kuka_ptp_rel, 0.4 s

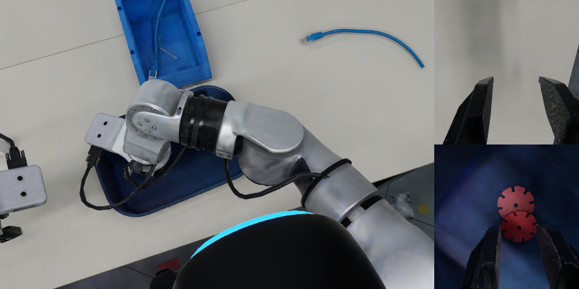R joints -89 2 61 50 93 78 -27, 280 73 20, 11 12 -99, 77 -64 1, 30. L joints -94 95 -99 -5 -24 12 -70, 241 267 99, 0 -12 -99, -100 -1 1, 41. Camera 75 26 693, 28 -10 -96, -32 -95 0

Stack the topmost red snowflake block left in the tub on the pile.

R: PTP_REL {A1 -0.53, A2 -16.52, A3 -1.90, A4 -20.12, A5 11.56, A6 11.42, A7 -5.10}
R: GRIP(25.2)
L: GRIP(40.3)
